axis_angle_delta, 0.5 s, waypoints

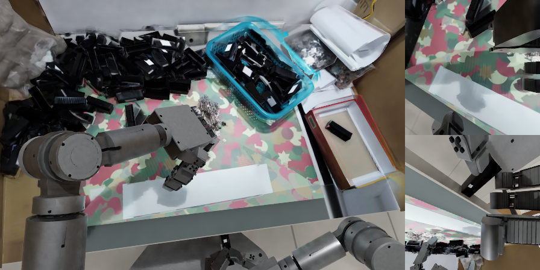R 207 -32 -10, 60 19 -77, 10 -98 -16, 17, tips -60 -76 128, -63 -103 127, -35 -108 115, -6 -90 64. L 428 65 74, -44 34 -83, 72 -43 -55, 122, tips -61 50 146, -92 188 127, -69 212 123, -11 105 33. Camera 276 105 655, 34 -17 -92, -12 -98 13

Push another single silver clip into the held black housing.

right gripper: 1.6; thumb: 0.1 0.0 0.0; index: 0.0 0.0 0.0; middle: 0.0 0.0 0.0; ring: 0.0 0.0 -0.1
left position: 0.0 -0.1 -0.3; rotation: 0.08 0.92 -0.37 0.2; gripper: 12.4; thumb: 0.0 0.0 0.0; index: 0.0 0.0 0.0; middle: 0.0 0.0 0.0
